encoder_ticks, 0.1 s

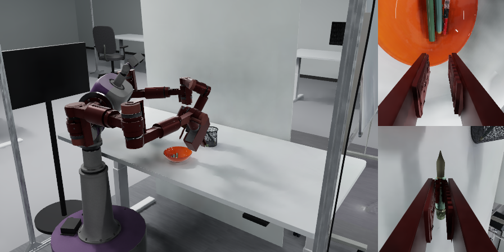R joints 39 54 -2 -96 104 50 -97, 511 -86 136, 21 62 -75, 38 66 65, 8. L joints -40 95 -5 -65 -118 107 10, 392 36 118, -44 6 -90, -90 -10 43, 16. Camera 602 -1715 827, -9 93 -34, 99 10 0
2495,2657,2022,952,3233,2618,945,8,1589,3130,1993,1309,710,3269,2156,16

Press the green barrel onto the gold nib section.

2396,2609,2109,1034,3373,2654,604,0,1601,3194,2019,1384,725,3252,2180,15
